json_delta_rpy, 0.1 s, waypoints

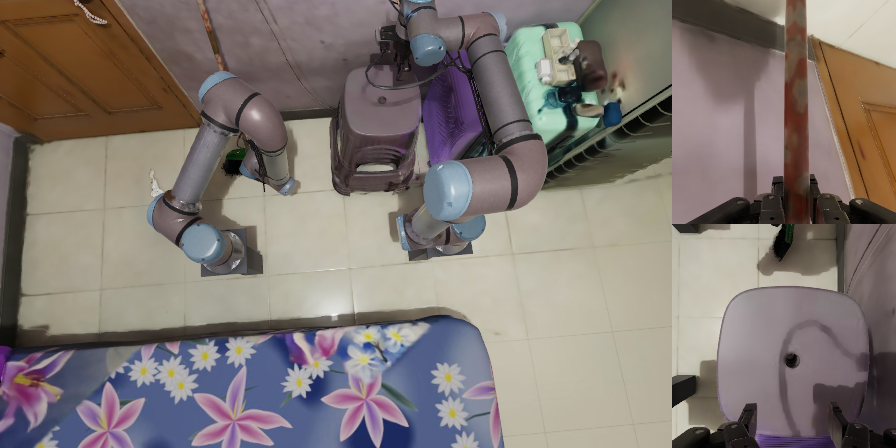R 487 -237 784, 0 1 -100, 100 0 0, 60. L 601 366 425, 75 52 -41, -51 85 16, 21. Camera -199 17 1824, 20 -2 -98, -8 -100 0

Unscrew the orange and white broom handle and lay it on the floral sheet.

{"right": {"position": {"x": -0.4, "y": -0.2, "z": 0.6}, "rotation": {"roll": 0.0, "pitch": 0.1, "yaw": 0.3}}, "left": {"position": {"x": -3.1, "y": 7.2, "z": 22.8}, "rotation": {"roll": -0.1, "pitch": -0.4, "yaw": -0.2}, "grip": 0.00}}
